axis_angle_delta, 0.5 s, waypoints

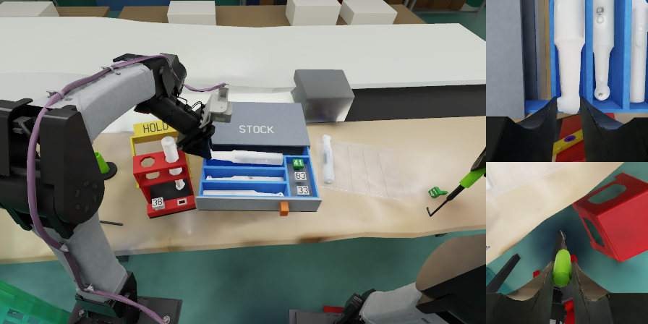R 222 -393 312, 44 -21 -87, -45 -89 -1, 17. L 346 97 157, 5 -69 -72, -100 -5 -2, 23. Camera -69 -6 628, 64 3 -77, 7 -100 2

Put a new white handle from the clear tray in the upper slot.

right position: 0.0 0.0 0.0; rotation: -0.54 -0.84 0.10 0.1; gripper: 0.0
left position: 0.0 -0.1 -1.1; rotation: -0.90 -0.17 -0.41 0.6; gripper: 0.0
